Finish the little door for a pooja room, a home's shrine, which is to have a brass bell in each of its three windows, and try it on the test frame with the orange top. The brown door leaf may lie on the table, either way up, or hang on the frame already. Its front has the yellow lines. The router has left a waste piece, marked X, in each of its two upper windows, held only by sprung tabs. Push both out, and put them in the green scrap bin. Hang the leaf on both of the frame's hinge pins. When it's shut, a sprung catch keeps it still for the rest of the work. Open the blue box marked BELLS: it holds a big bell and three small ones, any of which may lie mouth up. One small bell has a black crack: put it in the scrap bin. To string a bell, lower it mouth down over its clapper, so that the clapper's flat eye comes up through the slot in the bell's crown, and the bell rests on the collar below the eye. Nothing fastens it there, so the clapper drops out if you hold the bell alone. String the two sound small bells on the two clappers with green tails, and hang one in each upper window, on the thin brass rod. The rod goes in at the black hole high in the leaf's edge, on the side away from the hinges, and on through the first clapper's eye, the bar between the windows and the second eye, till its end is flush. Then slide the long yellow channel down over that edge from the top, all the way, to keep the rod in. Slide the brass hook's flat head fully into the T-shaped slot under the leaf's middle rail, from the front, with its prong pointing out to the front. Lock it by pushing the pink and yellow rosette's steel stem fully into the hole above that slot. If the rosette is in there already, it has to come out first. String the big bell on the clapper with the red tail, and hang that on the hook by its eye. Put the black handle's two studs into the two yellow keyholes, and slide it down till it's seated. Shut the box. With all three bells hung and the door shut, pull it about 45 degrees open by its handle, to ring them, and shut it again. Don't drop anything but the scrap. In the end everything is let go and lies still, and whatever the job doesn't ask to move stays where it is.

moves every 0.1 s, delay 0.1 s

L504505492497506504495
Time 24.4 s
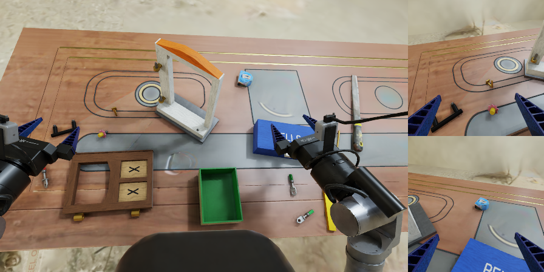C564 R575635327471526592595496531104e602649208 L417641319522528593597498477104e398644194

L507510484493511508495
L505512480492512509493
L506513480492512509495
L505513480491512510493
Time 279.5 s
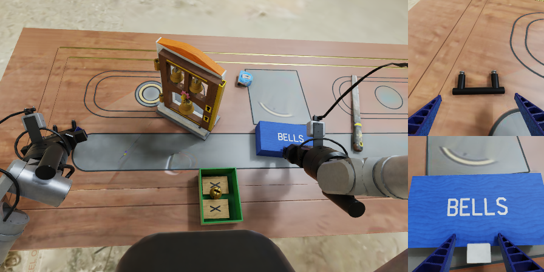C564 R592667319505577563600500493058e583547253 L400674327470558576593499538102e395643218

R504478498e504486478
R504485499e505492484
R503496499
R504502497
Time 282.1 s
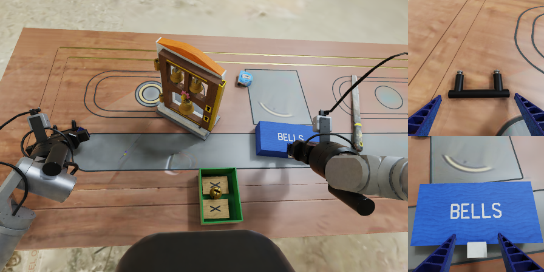C564 R593660318505577563600500492058e584543247 L399680330469559575592499539102e397645220

L500506504
L500504503
L501501502500501500460
L501500501500501500460
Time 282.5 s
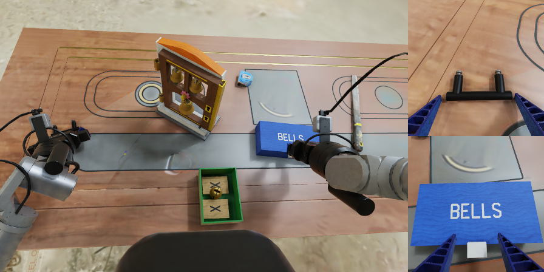C564 R593660318505577563600500492058e584543247 L399682331469559575592499538089e398645220

L501499501500501500460
L500499501500500500460
L500499501500500501460
L500499501500500501460
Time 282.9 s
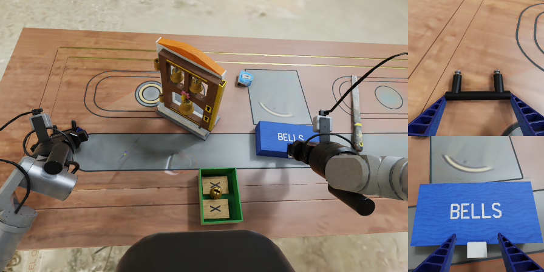C564 R593660318505577563600500492058e584543247 L399682331469559575592499538088e398645221

hold
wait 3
R487497499502495501500 L502486500500501499490
R475494498504491502500 L504473500
R469493498505491502500 L516471501501503494490
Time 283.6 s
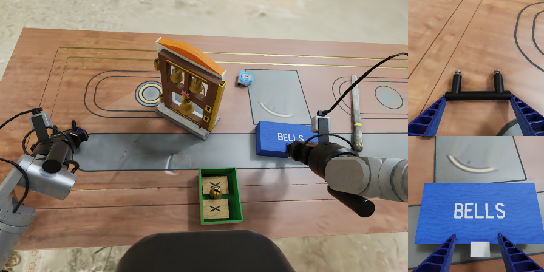C564 R590660318502576565600501496058e585543247 L400679331470560574592499538088e397645221

R470493499505491502500 L530481499500506488490
R478495499503493501500 L522489499500505491490
R477494500503493501500 L521490500501504491490
R473493501504491501500 L530491498500506487490
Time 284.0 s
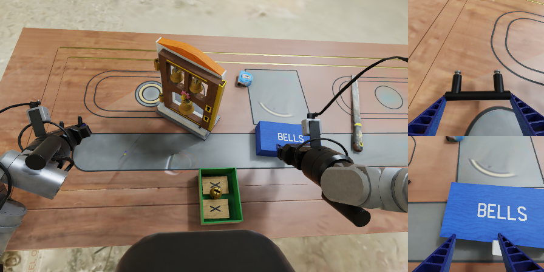C564 R581658317494573568600502506058e586542245 L409673330483564575594487532088e396642222

R476494501504493502500 L526491499500505489490
R476494500503493502500 L525491499500504490490
R471493500504491501500 L532491498500506487490
R475493500504493501500 L526491499500505489490
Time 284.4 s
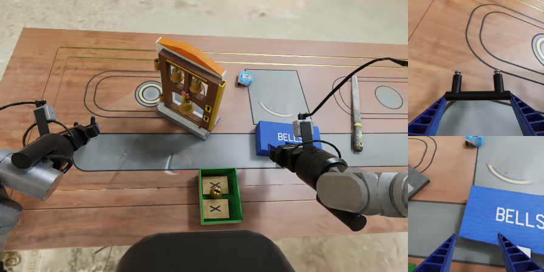C564 R571655317485569571598503518058e587542244 L423670329503566575592468524088e396643223

R476494499503493502500e508502496 L525491499500505489490
R473493499504491502500e510504496 L532491498500506487490
R476494500503493502500 L525492499500504490490e507507502
R475494499503493501500 L526491499500505489490
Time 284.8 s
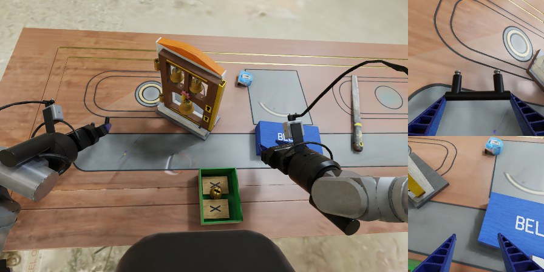C564 R564654317479566572597504525058e589543243 L433667328518566573587455519088e397644224

R472493499504491501500 L532490499500506486490
R476494499504492502500e506503500 L525492500500504489490
R477494499504493502500 L525492499500505490490
R472493499504492502500 L532490498500506487490
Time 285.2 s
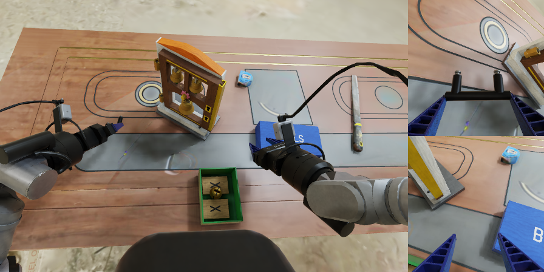C564 R556652316471562573594503535058e589544243 L445665327534562571580441513088e400646225

R476494499503492501500 L525492499500504489490
R477494499503492501500 L525492499500504489490
R473493499504492502500 L531490499500506486490
R476493499504493502500 L526491499500505489490
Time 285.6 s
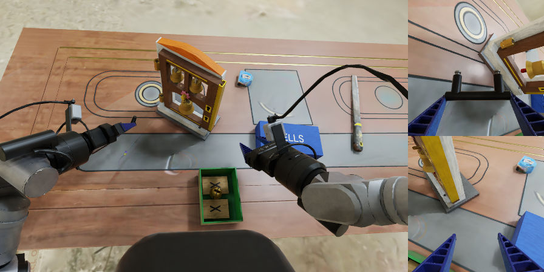C564 R546649316462558572589503545058e590545245 L459661326552554566567426507088e404649226

R476494498503493501500e505505503 L525493499500504489490
R473493499504492501500 L533491498500506486490
R476494498503493502500 L527493498499505489490
R476494498503492502500 L526493499499505490490
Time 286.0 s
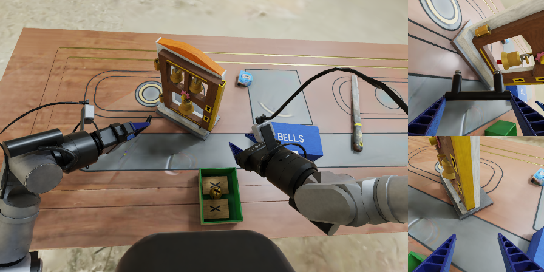C564 R539648316456555571585502552058e591546246 L469658325564546562556417504088e408652227

R472492497504491502500 L532491498500506487490
R477492498504493501500 L527493498500505489490
R488495499502496501500 L525493498499504489490
R494498499 L531491498499505486490
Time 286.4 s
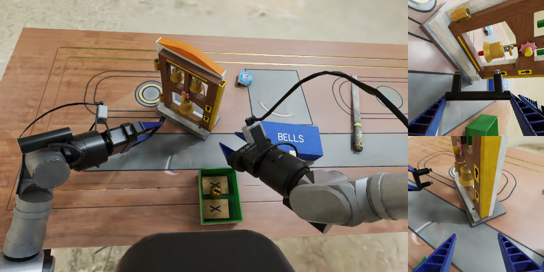C564 R532646315449551569580501560058e591547248 L481656324574535557542409501088e413655229

R496498500 L527493498499505489490
R495497500 L526493498499505489490
R495497500 L532490498500506486490
R496497500 L527494498499505489490
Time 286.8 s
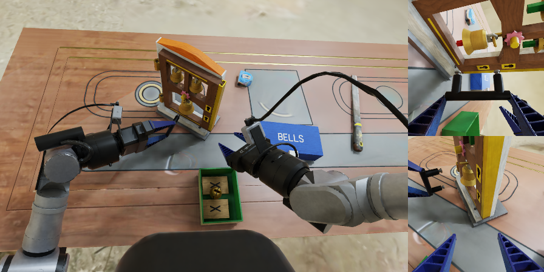C564 R532646315448551569580501560058e592548248 L495652323585519549522403499088e421658231

R496497500 L523494499499504490490
R496497500 L524492499500504489490
R496497500 L524494498499504490490
R496498500 L515496499499502494490
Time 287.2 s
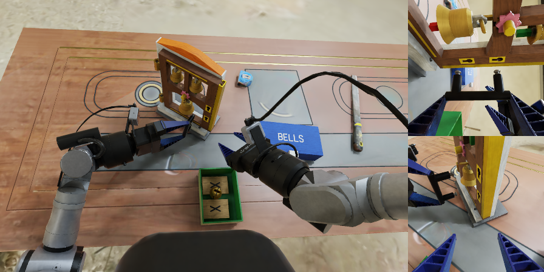C564 R532646315448551569580501560058e591548248 L505649322590507543508400500088e427660233

R496498500 L511497502500502496490e498497506
R496497500 L511497505500502496490e496495508
R496497500 L510499505500501497490
R496497500 L508499504500501497490
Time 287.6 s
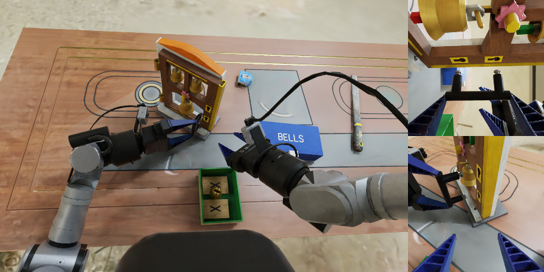C564 R532646315448551568580501560058e592548248 L509648323591503541503400500088e429659235

R496498500 L507498503
R496498500 L507498503500501498490e496496506
R496497500 L506498502e494496505
R496497500 L503501504
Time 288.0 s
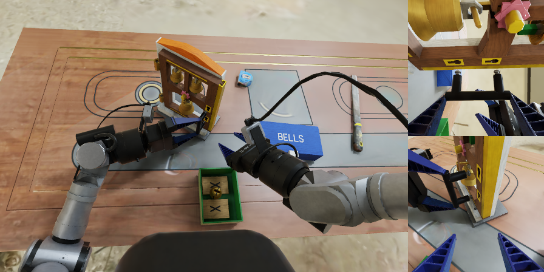C564 R532646315448551568580501560058e592548248 L512648324592500540500400500088e429659237

R496497500 L503500505
R496497500 L501499504
R496497500
R496497500
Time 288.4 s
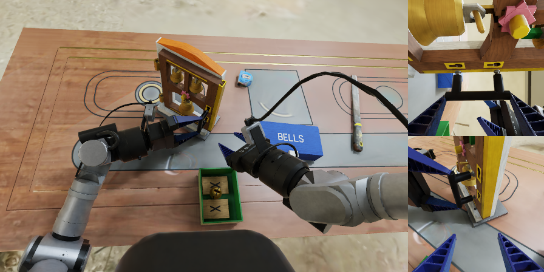C564 R532646315448551568580501560058e591548248 L513648325592500540500400500088e429658238

R496497500
R497498500
R498499500
hold
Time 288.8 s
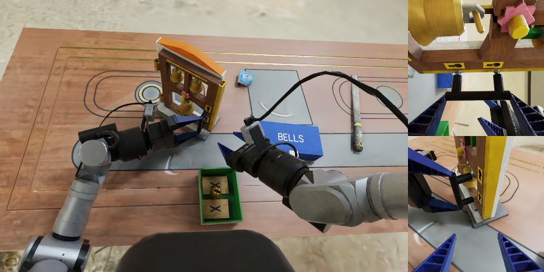C564 R531646315447551568580501560058e591548248 L513648325592500540500400500088e429658239

hold
L500500502499500500490
L500500504498499501490
L502500506
L504500506
L504501506
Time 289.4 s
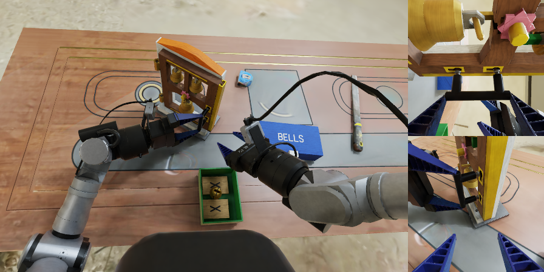C564 R531646315447550568580501561058e591548248 L513647327591501541501400502088e429657240

L504501506e496495507
L503500505e494495506
L501502502
L500503500
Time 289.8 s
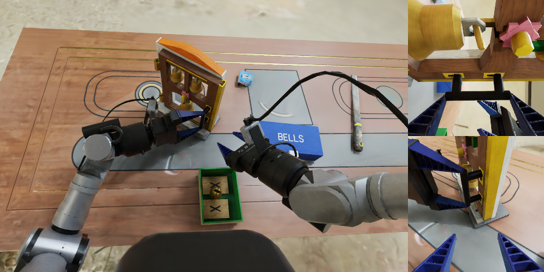C564 R531646315447550568579501561058e591548248 L515647329591501540501400502088e429656242

L500504500
L500505500
L500505499
L499506499
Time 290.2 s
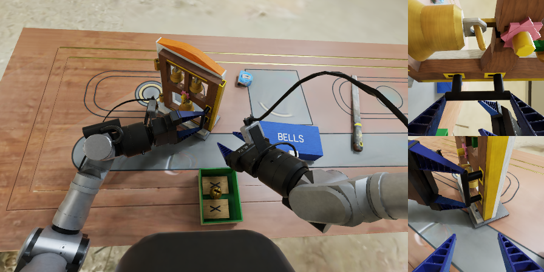C564 R531646315447550568580501561058e591548248 L515648329591501540500400501088e429656242

L499505499e495499499
L500503499e495498500
L500503499
L500502500
